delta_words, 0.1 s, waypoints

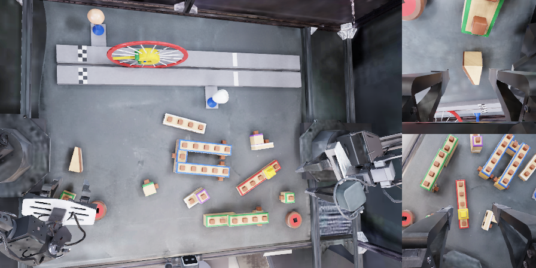R 439 634 -62, -54 82 -19, -47 -10 88, 50. L -110 806 -69, 10 88 47, -98 0 20, 49. Camera 870, 27 96 7, 96 -27 0

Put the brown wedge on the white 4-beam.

R right 1 down 1 near 1 ccw 1 open 1 L left 3 down 12 away 9 tipaway 1 cw 2 open 1
